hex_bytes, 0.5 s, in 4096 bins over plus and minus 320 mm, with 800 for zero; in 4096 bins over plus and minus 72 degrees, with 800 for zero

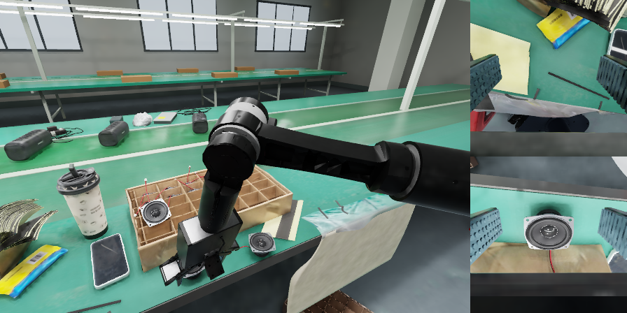R -76 430 329, -20 93 31, -85 -1 -53, 84. L -494 301 251, -1 96 28, 76 -18 62, 84. Base. Camera 495, 0 43 90, 100 -1 0

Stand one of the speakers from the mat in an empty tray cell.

7CC7F788B81C80C801000800800800800800800000800800800
